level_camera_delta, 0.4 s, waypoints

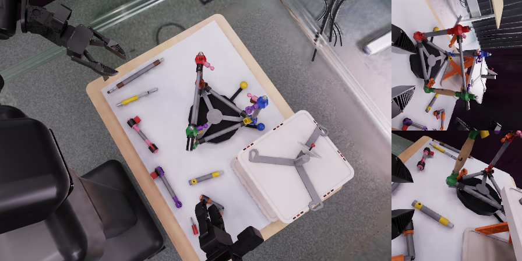R 32 971 20, -19 60 78, 68 65 -34, 38. L -218 848 412, 85 39 -36, -39 -2 -92, 46. Camera 1102, 0 97 25, 100 0 0

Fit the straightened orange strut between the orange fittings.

R500528463488501475501 L480485523504495507501
